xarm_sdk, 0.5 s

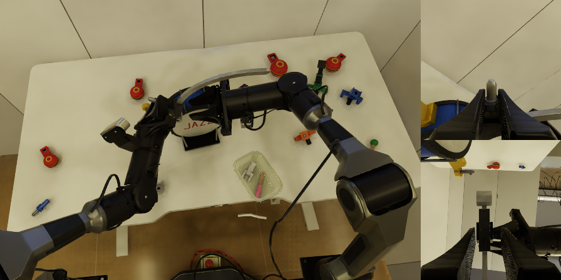R 362 -5 258, 8 94 -32, -100 5 -8, 30. L 369 74 284, 98 -21 -1, -13 -65 75, 15. Camera -7 -15 868, 43 -3 -90, -7 -100 -1
right.set_servo_cartesian([361.8, -4.9, 258.3, -165.4, 70.5, -79.1])
right.set_gripper_position(255)
left.set_servo_cartesian([369.0, 74.0, 284.5, 90.8, -41.3, 77.3])
left.set_gripper_position(124)

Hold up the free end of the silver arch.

right.set_servo_cartesian([362.4, -9.0, 248.9, -161.6, 66.4, -76.2])
right.set_gripper_position(602)
left.set_servo_cartesian([370.1, 87.5, 272.5, 92.4, -41.8, 79.8])
left.set_gripper_position(0)
